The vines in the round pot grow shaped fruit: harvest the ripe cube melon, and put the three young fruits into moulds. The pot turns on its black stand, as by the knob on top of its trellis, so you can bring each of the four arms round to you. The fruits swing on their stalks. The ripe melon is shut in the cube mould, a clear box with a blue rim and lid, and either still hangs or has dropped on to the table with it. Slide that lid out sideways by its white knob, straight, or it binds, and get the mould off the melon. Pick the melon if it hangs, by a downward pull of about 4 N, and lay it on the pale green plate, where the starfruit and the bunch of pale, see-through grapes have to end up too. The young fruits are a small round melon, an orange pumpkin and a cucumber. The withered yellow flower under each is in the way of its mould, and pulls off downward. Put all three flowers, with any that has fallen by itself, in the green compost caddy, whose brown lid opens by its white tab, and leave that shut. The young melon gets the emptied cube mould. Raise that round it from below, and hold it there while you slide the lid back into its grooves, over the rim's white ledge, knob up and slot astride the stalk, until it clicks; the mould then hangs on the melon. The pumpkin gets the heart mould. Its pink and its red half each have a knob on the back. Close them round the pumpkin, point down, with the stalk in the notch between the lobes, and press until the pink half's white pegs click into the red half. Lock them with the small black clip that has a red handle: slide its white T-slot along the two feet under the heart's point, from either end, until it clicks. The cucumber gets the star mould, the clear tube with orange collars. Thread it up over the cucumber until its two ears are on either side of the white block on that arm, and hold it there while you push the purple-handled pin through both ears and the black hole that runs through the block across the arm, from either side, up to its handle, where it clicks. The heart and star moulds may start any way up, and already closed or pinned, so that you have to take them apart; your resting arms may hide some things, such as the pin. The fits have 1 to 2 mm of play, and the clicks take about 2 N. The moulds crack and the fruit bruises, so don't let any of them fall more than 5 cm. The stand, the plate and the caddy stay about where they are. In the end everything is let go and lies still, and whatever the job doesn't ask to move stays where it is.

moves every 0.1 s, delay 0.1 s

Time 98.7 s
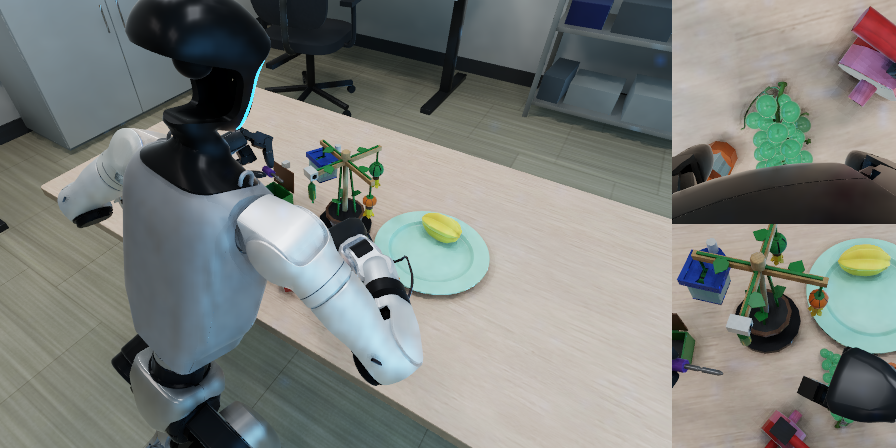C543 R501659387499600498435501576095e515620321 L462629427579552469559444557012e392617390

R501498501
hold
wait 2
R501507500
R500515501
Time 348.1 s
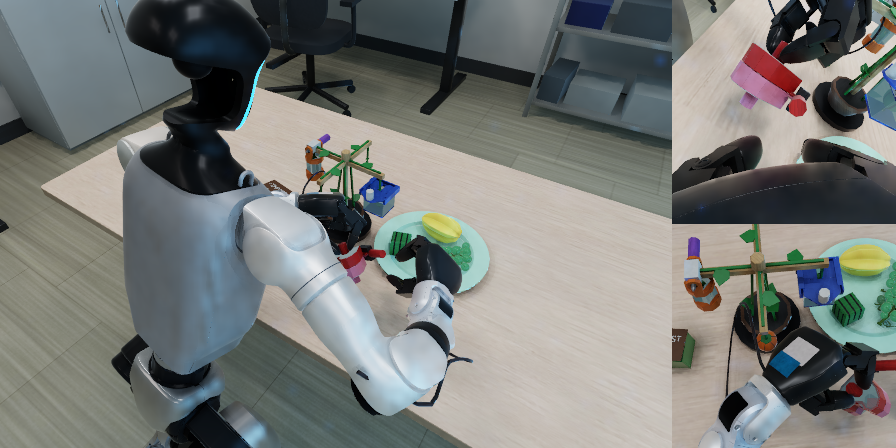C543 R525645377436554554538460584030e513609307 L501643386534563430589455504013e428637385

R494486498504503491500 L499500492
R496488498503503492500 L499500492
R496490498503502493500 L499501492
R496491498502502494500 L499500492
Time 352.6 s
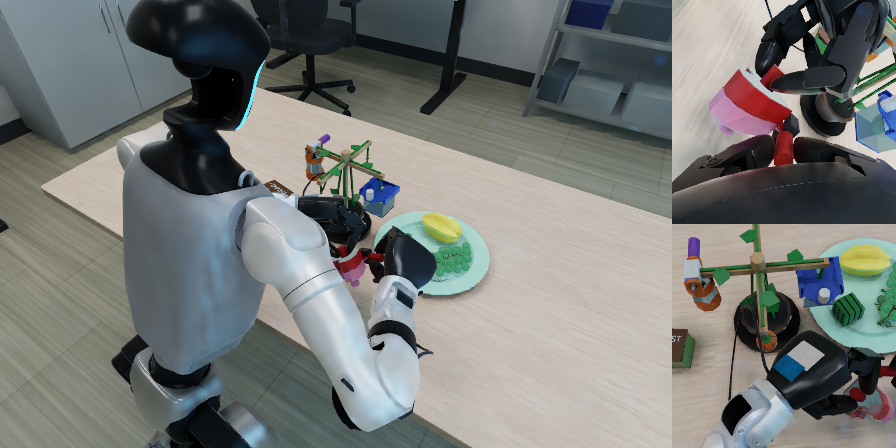C543 R517643380450560562534448578012e509611303 L501643384533563430589455501013e428637384

R499500500500500500492
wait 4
R500499499
R502497497
R503496496
R504495496
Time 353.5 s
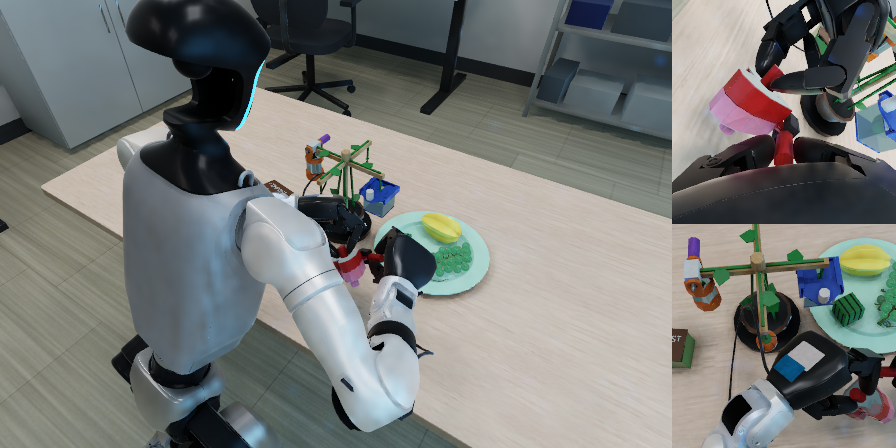C543 R517643380450561562534448578012e509610303 L501643384532563430589455501013e428637384

R504495496
R505494495
R506493495
R506493494
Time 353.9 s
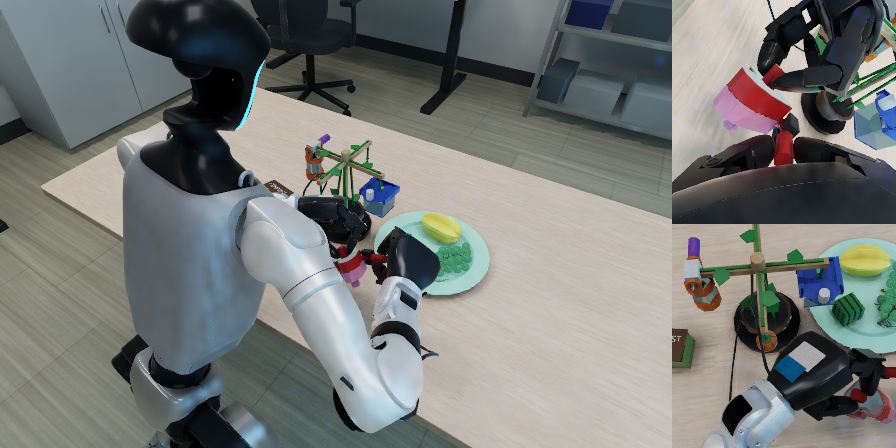C543 R518641378450561562533448578012e509608302 L501643384532563429589455501013e428637384

R506493494
R506493494
R506493494
R506492494
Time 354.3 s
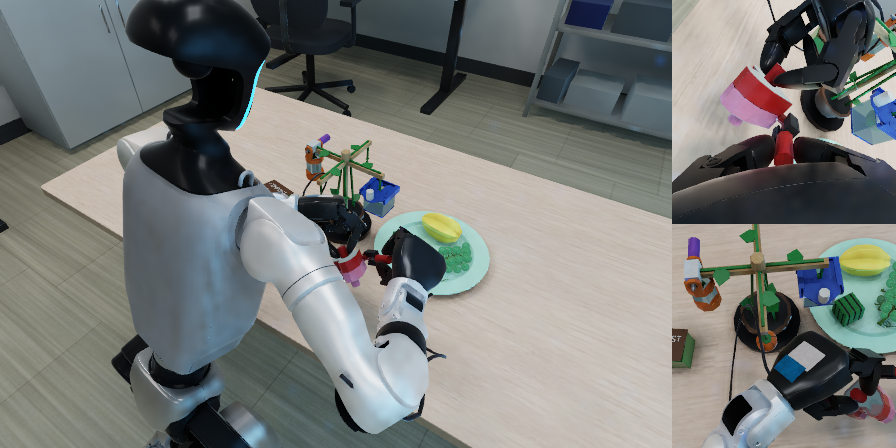C543 R520640376450561562533448578012e509605301 L501643384532563430589455501013e428637384

R506492494
R507492494
R506494496
R505496498
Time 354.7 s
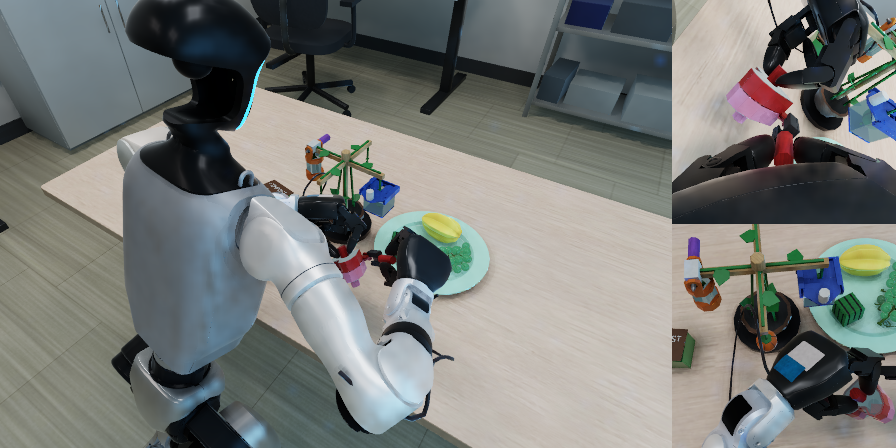C543 R521638374450561562533448579012e509603300 L501643384533563430589455501013e428637384

R503498500
R503499500
R503500500
R503500500
R503500500
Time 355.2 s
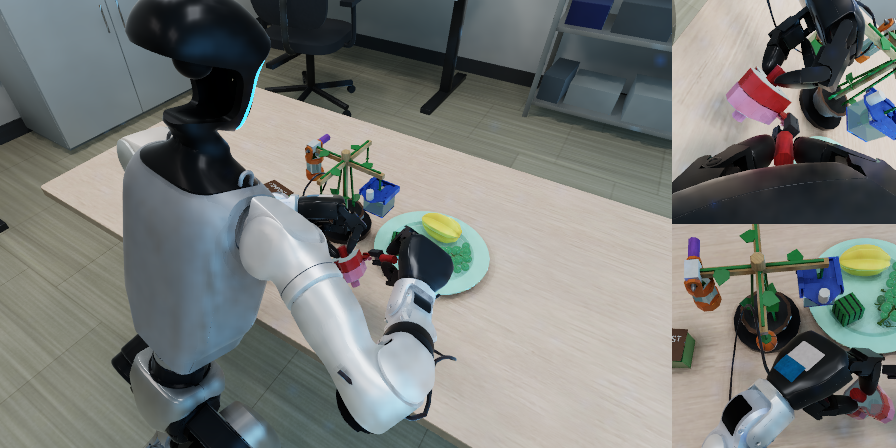C543 R521637374450561562533447578012e510602300 L501643384533563430589455501013e428637384

hold
hold
hold
hold
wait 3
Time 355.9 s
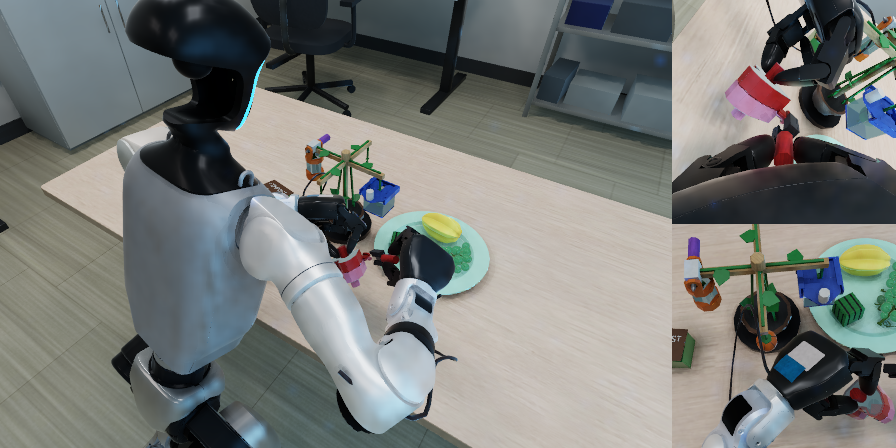C543 R522637374450561562534447578012e510602300 L501643384532563430589455501013e427637384

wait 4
R502497498 L495497493497499497491
R504495495 L491494487494498494491
R504496492495499498492 L485486479488497490491
R503497491491498496492 L482479473485498487491
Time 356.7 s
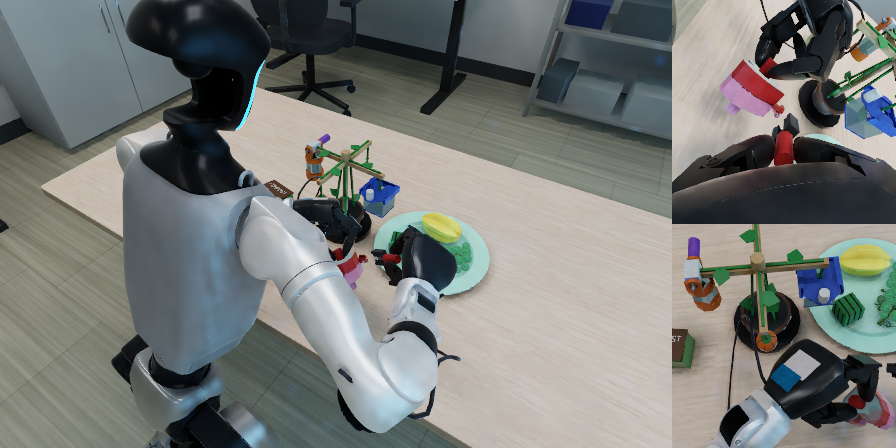C543 R523636373450561561533448579012e510600300 L498643382536559428588453505013e424636381

R502500493487497493492 L482475474482497487491
R502503494485497491492 L484475478481496488491
R502503497489499493492e503489501 L491482487487498492491e488494488
R501502498494500496492e501495500 L497489493493499495491e493498500
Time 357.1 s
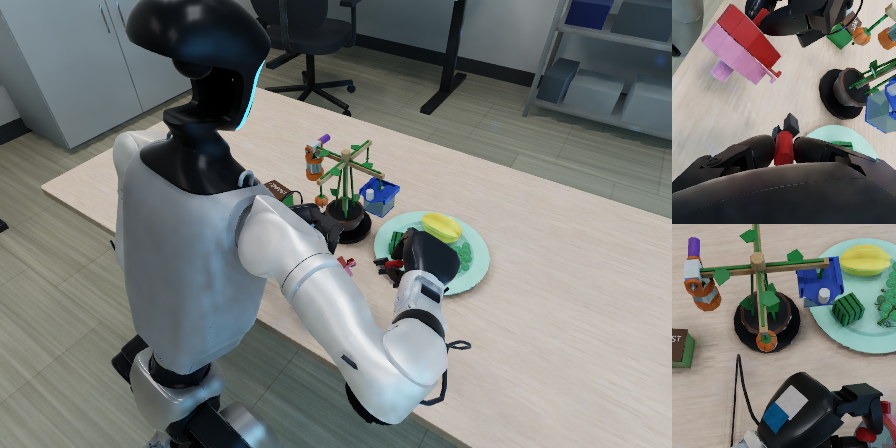C543 R523636370453573549527459587012e511594299 L492637374546539420581445520013e417634373

R503507496492501495492 L498489496491498496491
R503508495493501496492e501496501 L498492496491498498491e494498500
R505512492489501493492 L496488496486497497491
R503509494492501495492e501497501 L497492496490498498491e494498499
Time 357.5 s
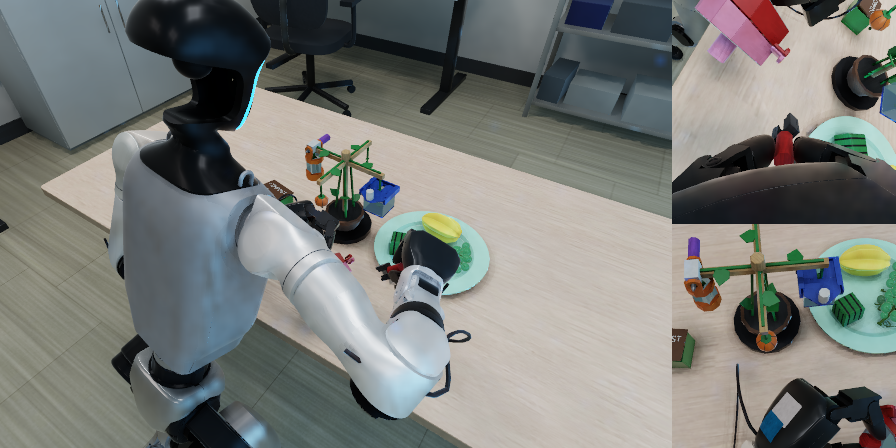C543 R524638369457579543525465590012e512593300 L491634373549530418578444526013e415633372

R506514491488502493492 L497490499486496497491
R505510494492502495492e502499502 L498494500490497498491e496498500
R508515491488502493492 L498492502486496498491
R505510494492502496492e503499502 L499495500490498499491e496499501
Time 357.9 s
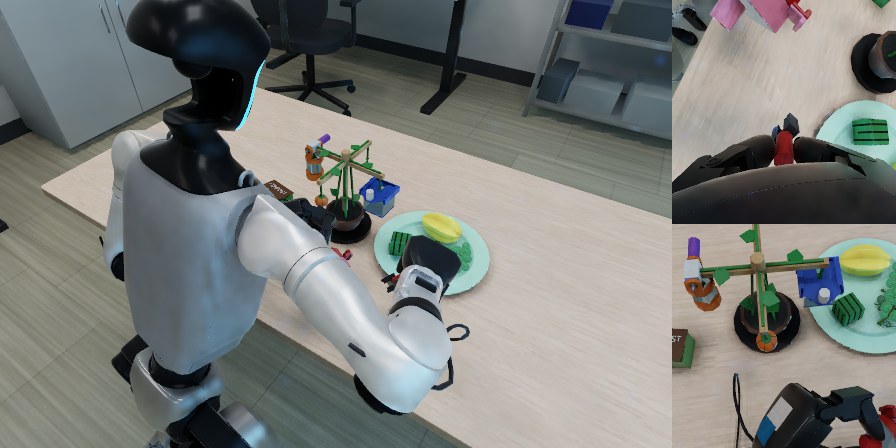C543 R526642367463586535525473593012e513591301 L490632374553519418576446537013e413632372

R509515490489503493492 L500494503486496500491
R506511493492503495492e502501502 L500497502490497501491e497499501
R510515490489504493492 L500496505486495500491
R512516488487506492492 L500498507483495502491
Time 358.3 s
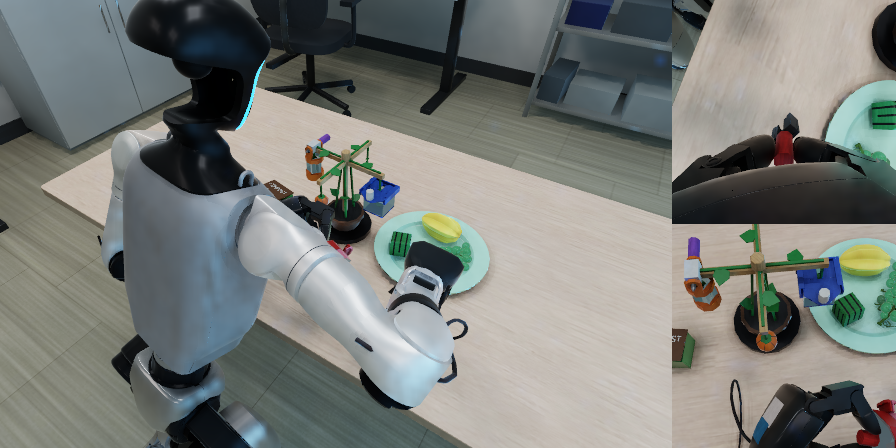C543 R528645365469591527526481595012e514591302 L490630375557509419574451546013e413632371

R510514490489505493492e503503504 L500498505486496501491e499499497
R511515489488506492492 L501501508486495503491
R507510491492504495492e502505503 L500501504491497502491e498500502
R511511490490507493492 L502501507486496502491
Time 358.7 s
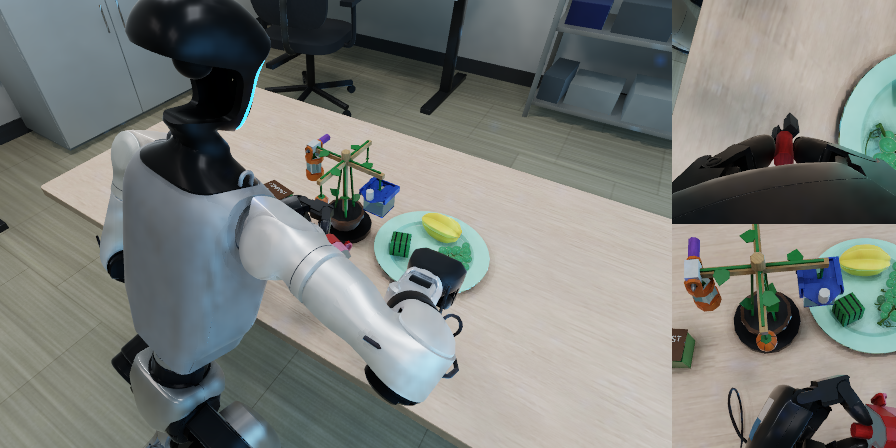C543 R532649363478596517531490595012e516593303 L491630378562498422571460558013e412632371

R506508492493505495492e501507502 L501502504490498502491e499500502
R511510492491508492492 L502502507486496503491
R506508492493505495492e501508502 L501503505491497503491e499500502
R510507493492509493492 L502504509487496504491
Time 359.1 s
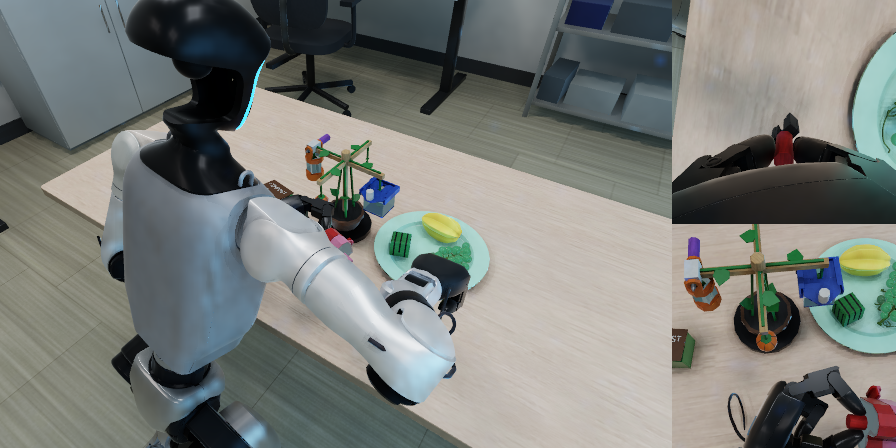C543 R535652361486598510537496593012e517595304 L491631380566489425569469565013e413632371

R506505493494506495492e501508503 L501504505491498503491e499501504
R510504494493509492492 L503505508487496504491
R509512494493508493492 L504508510485495506491
R507510497496506494492e500516505 L503506508487496505491e503501499
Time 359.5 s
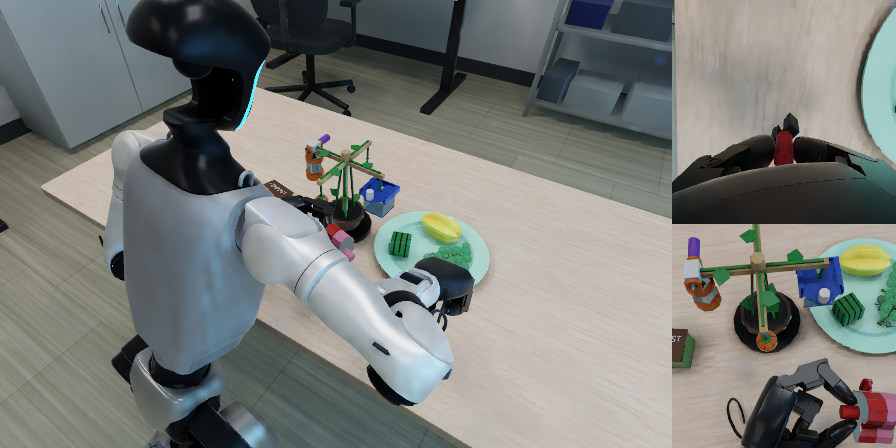C543 R538653360492600504545500589012e517599306 L492632384570483430567481571013e413632372

R504516494496505496492 L503508509487496506491
R503517495497502496492 L503510510485496507491
R502513498498501497492e497512503 L503508508487497506491e504502501
R501512498 L503510508487497507491
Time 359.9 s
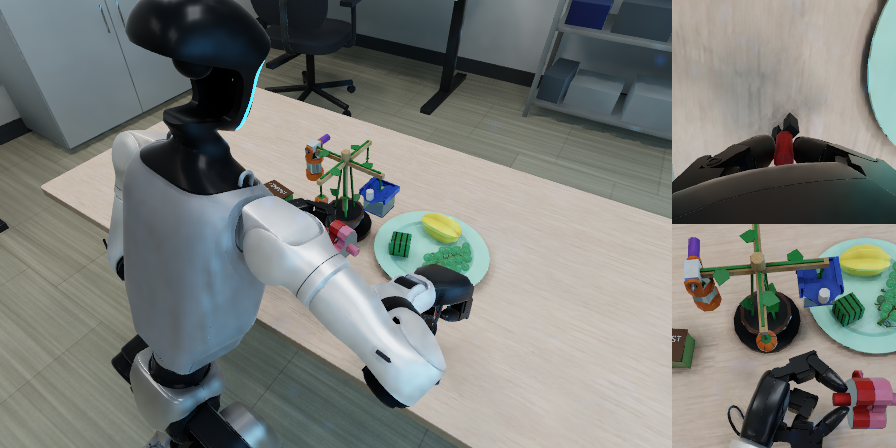C543 R539658359496600500550502586012e517605308 L494635387575478438563497577013e415633371

R501507500e498506501 L502506504491499504491e502502505
R500505501 L503509506488497506491
Re500501500 L501507503492499505491e501501504
L502510505488498508491
